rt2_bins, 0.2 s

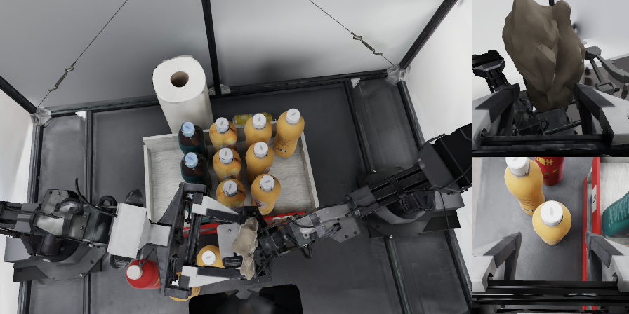R -102 23 253, -2 64 -76, 100 4 1, 69. L -129 -16 558, -26 -97 0, -96 26 -9, 57. Camera -180 -4 1062, 34 -2 -94, -12 -99 -2

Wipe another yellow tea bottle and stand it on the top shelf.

0 128 129 127 127 128 129 0 128 128 128 128 128 128 194
